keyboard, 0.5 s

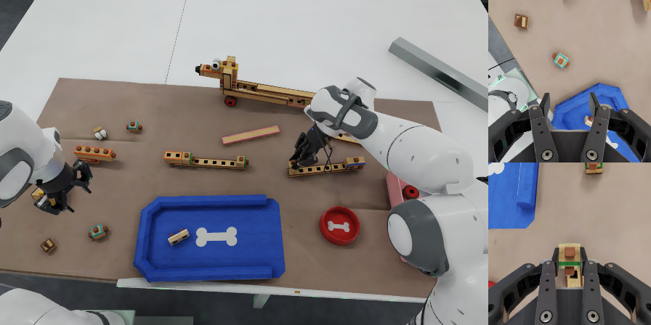R 191 910 542, -48 84 -26, -8 25 96, 31. L -411 742 325, 0 100 -1, 49 1 87, 57. Camera 975, 2 86 51, 100 -2 0

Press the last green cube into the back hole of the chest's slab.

R> f8 x31
